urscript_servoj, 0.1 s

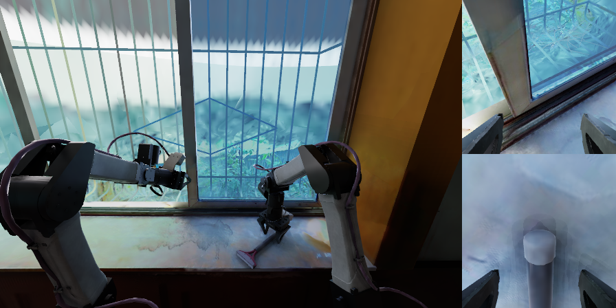R joints 16 116 75 -50 0 66, 344 -181 18, -1 0 -100, -77 -64 1, 59. L joints -4 84 54 2 24 12, 430 179 222, 77 -47 -43, -51 -86 1, 58. Camera -254 5 552, 95 -3 -31, -2 -100 2
servoj([0.2779, 2.0242, 1.3164, -0.8749, 0.0006, 1.1522]) # right
rq_move(86) # right
servoj([-0.0782, 1.4684, 0.9420, 0.0369, 0.4146, 0.2049]) # left
rq_move(90) # left

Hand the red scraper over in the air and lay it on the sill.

servoj([0.2670, 2.0450, 1.3081, -0.8432, -0.0019, 1.1331]) # right
rq_move(89) # right
servoj([-0.1408, 1.3503, 0.8572, -0.0633, 0.3490, 0.2113]) # left
rq_move(91) # left
